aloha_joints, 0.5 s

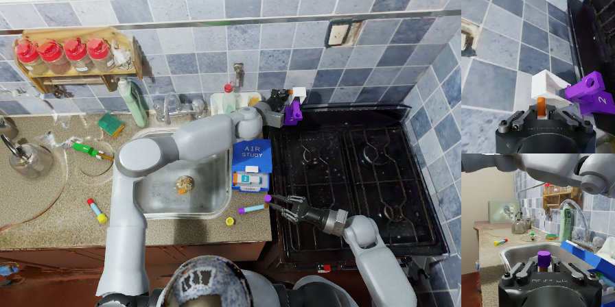R joints -112 34 54 122 51 5 -51, 320 -159 158, 42 90 -9, 91 -42 0, 23. L joints 147 88 -95 -66 -48 22 0, 715 -260 207, 69 -59 -42, -52 0 -85, 16. Camera 21 -42 1143, 43 1 -90, -3 -100 -2
[2.570, 1.540, -1.654, -1.150, -0.840, 0.381, -0.007, 0.15, -1.954, 0.587, 0.943, 2.134, 0.891, 0.085, -0.891, 0.22]

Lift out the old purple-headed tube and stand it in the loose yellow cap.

[2.570, 1.540, -1.654, -1.150, -0.840, 0.381, -0.007, 0.00, -1.944, 0.598, 0.817, 2.232, 0.804, 0.091, -0.812, 0.00]
